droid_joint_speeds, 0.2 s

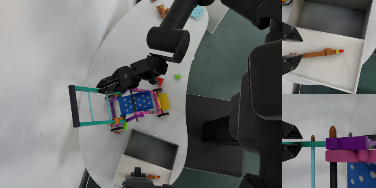R joints -64 -45 75 -122 87 -23 57, 520 9 261, 80 35 -49, -40 92 0, 12. L joints 35 157 -7 -126 -16 -10 -6, 315 306 134, 4 -5 -100, -11 99 -5, 29. Camera 329 160 963, 5 -23 -97, -98 -21 0

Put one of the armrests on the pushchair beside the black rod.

[0.00, 0.00, 0.00, 0.00, 0.00, 0.00, 0.00, 1.00, 0.01, 0.00, -0.02, 0.00, 0.21, 0.02, -0.13, 0.72]
